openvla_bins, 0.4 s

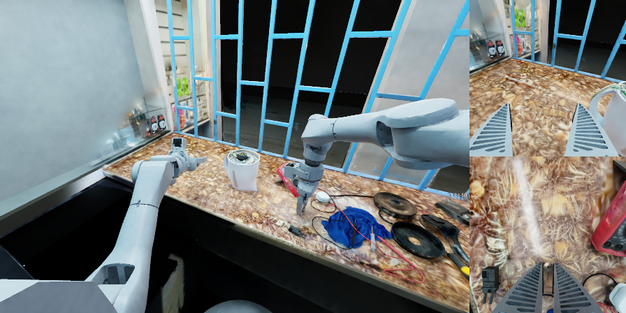R 280 230 802, 0 87 49, 64 -38 67, 17. L -199 12 878, 2 -7 100, 100 -1 -2, 119. Base. Camera 614, 0 -87 -50

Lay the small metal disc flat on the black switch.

129 128 127 128 129 129 20 128 128 128 128 128 128 253 128 128 128
